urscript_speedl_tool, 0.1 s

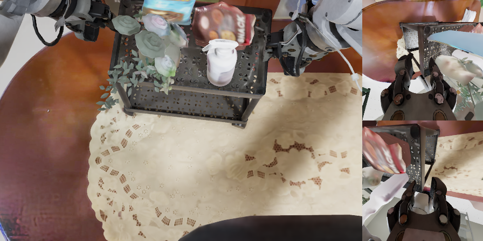R 168 787 285, -32 95 4, 94 32 -11, 36. L -133 789 347, 47 88 4, 88 -46 -11, 36. Camera 1094, 0 98 21, 100 0 0

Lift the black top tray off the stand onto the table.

speedl(in_tool([-0.007, -0.010, 0.048, 0.05, -0.01, 0.02]), a=5) # right
rq_move(186) # right
speedl(in_tool([-0.002, -0.013, 0.035, 0.05, 0.00, 0.01]), a=5) # left
rq_move(186) # left
